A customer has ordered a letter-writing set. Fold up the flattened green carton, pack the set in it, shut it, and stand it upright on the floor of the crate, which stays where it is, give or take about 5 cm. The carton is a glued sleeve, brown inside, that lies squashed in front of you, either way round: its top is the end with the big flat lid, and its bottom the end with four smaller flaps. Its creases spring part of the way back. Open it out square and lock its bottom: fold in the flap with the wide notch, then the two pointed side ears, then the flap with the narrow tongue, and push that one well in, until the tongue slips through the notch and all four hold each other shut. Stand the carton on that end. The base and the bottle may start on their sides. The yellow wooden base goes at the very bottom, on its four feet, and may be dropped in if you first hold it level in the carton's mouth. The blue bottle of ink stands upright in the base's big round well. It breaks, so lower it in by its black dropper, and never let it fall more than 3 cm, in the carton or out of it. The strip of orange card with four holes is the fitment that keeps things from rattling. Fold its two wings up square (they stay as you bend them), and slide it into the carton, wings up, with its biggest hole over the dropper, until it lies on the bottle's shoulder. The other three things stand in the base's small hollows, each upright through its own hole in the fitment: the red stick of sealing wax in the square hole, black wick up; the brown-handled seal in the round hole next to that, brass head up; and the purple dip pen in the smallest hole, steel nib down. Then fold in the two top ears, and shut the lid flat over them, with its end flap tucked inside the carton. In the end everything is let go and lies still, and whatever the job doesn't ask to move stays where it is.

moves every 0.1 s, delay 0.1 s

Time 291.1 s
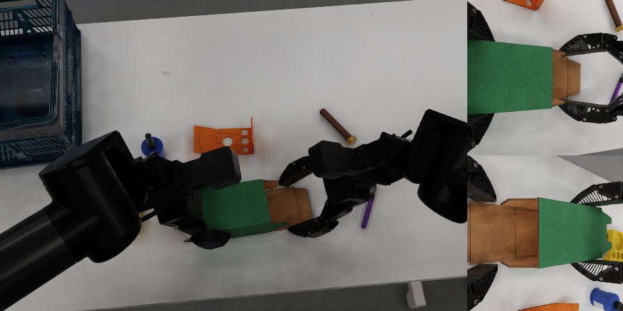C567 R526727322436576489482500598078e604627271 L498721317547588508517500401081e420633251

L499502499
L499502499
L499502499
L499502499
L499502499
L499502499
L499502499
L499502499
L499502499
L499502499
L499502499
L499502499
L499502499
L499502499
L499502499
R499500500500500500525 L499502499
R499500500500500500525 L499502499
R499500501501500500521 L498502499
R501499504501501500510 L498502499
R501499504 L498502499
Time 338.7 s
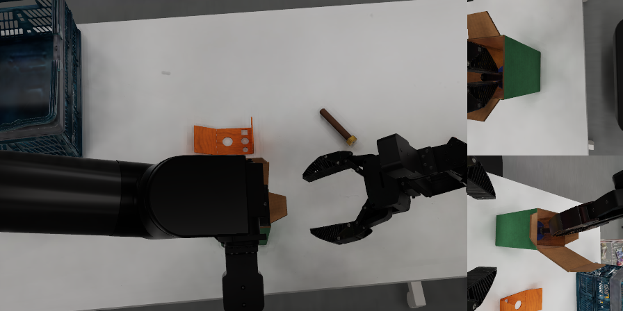C567 R531705316418557492490500600084e621622260 L504700312499597525400500494011e430599278

hold
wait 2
L501500500500500500514
L503500500500500500507
L503500500500500500505
hold
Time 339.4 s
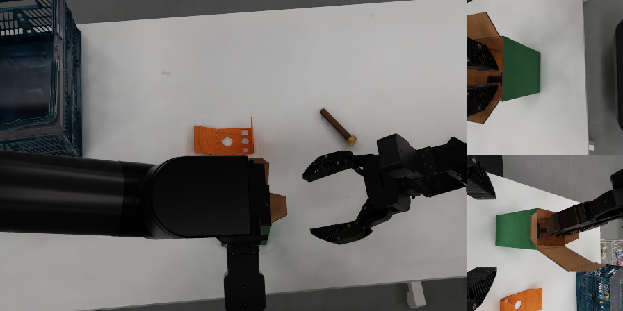C567 R531705316418557492490500600084e621621259 L505700312499597525400500494017e430599278

hold
hold
R518494496502501489500 L500484499
R535488492503503477500 L500468500
R508493491503502477500 L496462501501497498500
R470505488502500481500 L491467498502493496500
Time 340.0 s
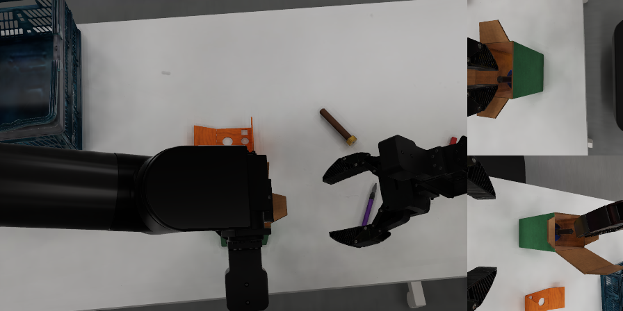C567 R540704314433574496495500600084e627614258 L504692312499597525400500493017e428596277

R468507487500498491500 L481476495504482492506
R486500496 L476482493505475489506
R503503502 L473489491505470486509
L475490494505467484507e467527467
L476494495504467482508e473530466
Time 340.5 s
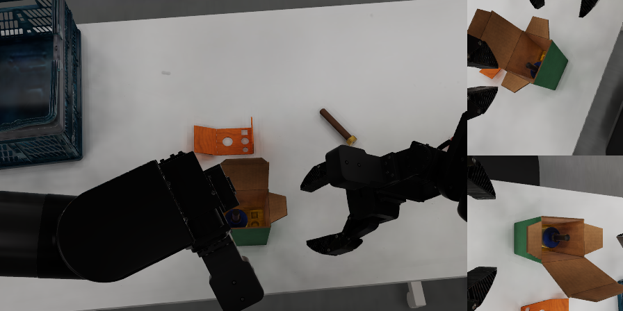C567 R532706311442581496494501600084e624614262 L494682312503594533411517459023e413597269

L478497498504467481506
L480499501503468481508
L481500503503468480505
L481502505502468479507
L483504505501468478505
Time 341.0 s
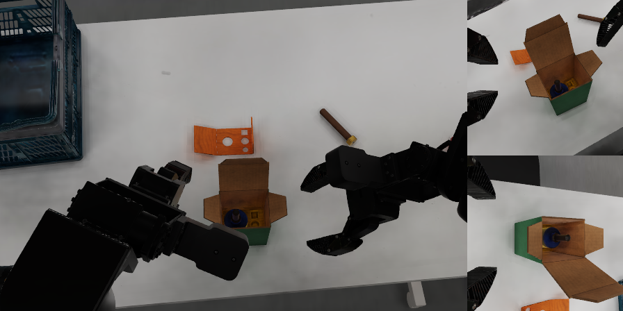C567 R532706311442581496494501600084e624614262 L481680314512588545467546418035e404613252

L483504509502468477507
L484504509501469476505
L483506510500469475507
L485506513500470475505
L483510513498470474507
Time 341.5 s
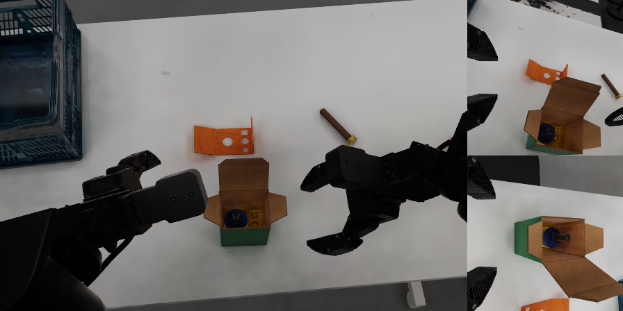C567 R532706311442581496494501600084e624614262 L473683319521581555536546419044e408634232

L483511514498470473505
L484513515497470473507
L485514516497471472505
L487515518497473472507
L487517518495473471506
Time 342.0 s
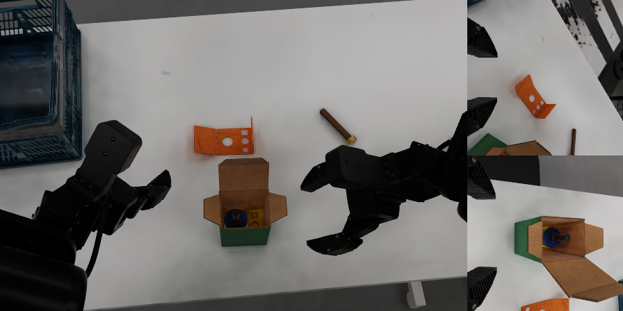C567 R532706311442581496494501600084e624614262 L469688328529572564586510450053e432653214

L491519520495474470506
L493520521495475470500
L498525522493476470500e518500513
L500525527493477470500
L507532530495484479500
